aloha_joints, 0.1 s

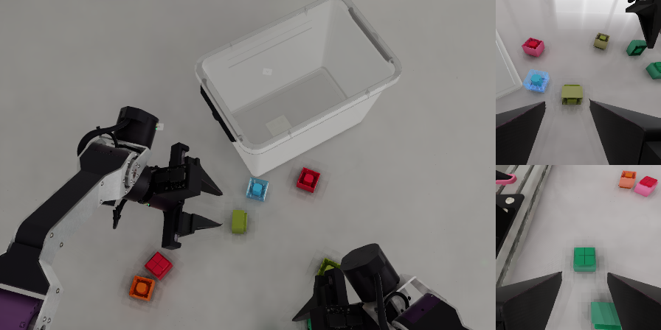R joints 34 77 26 -13 -32 -49, 153 -74 52, -2 64 -77, 100 2 -1, 51. L joints -18 121 78 -36 44 73, 358 49 65, -6 -71 -70, -100 8 0, 51. Camera 49 11 946, 40 -2 -92, -5 -100 0
[-0.309, 2.103, 1.365, -0.633, 0.769, 1.280, 0.57, 0.592, 1.345, 0.451, -0.234, -0.566, -0.854, 0.57]

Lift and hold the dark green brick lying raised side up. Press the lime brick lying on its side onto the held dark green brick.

[-0.330, 2.113, 1.347, -0.587, 0.760, 1.253, 0.56, 0.625, 1.390, 0.442, -0.161, -0.547, -0.822, 0.57]
